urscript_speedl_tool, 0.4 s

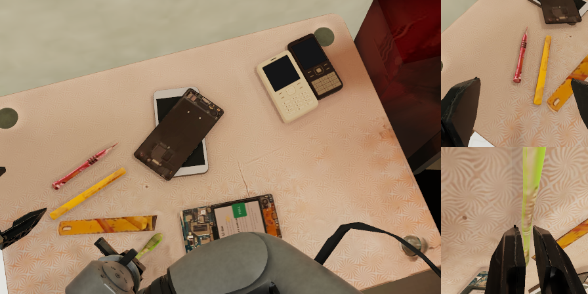R -127 716 70, 0 97 25, -72 -17 68, 11. L -268 645 161, 54 59 60, 75 -1 -66, 79. Camera 735, 0 94 33, 100 0 0

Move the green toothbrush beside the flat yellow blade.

speedl(in_tool([0.000, 0.000, -0.001, 0.01, 0.00, -0.01]), a=5) # right
rq_move(163) # right
speedl(in_tool([0.000, 0.000, 0.000, 0.00, 0.00, 0.00]), a=5) # left
rq_move(0) # left
